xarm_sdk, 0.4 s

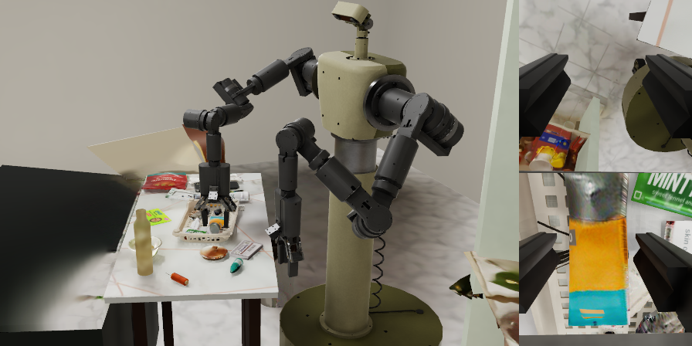R 461 -62 24, 0 0 -100, 91 -42 0, 56. L 407 407 98, -3 -3 -100, -1 -100 4, 53. Camera 952 1674 853, -33 -88 -34, -94 35 0
right.set_servo_cartesian([460.6, -61.6, 23.7, 179.9, 0.0, 65.2])
right.set_gripper_position(615)
left.set_servo_cartesian([406.9, 406.5, 98.3, 178.0, 1.6, -0.7])
left.set_gripper_position(580)

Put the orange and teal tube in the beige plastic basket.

right.set_servo_cartesian([460.6, -72.0, 82.8, 179.7, -4.6, 64.3])
right.set_gripper_position(639)
left.set_servo_cartesian([407.1, 406.4, 98.2, 178.0, 1.6, -0.6])
left.set_gripper_position(597)
